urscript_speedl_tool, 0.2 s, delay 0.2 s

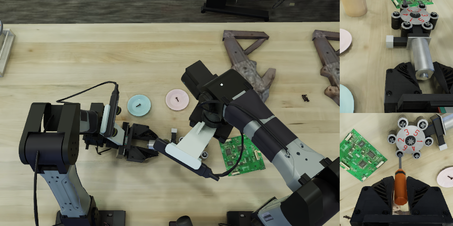R 100 763 253, 0 100 0, -86 0 50, 20. L -56 879 244, 95 30 -8, -9 0 -100, 29. Camera 893, -1 93 38, 100 1 0

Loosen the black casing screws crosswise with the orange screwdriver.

speedl(in_tool([0.063, -0.022, 0.005, -0.31, 0.16, 0.69]), a=5) # right
rq_move(255) # right
speedl(in_tool([0.000, 0.000, 0.000, 0.00, 0.00, 0.00]), a=5) # left
rq_move(255) # left
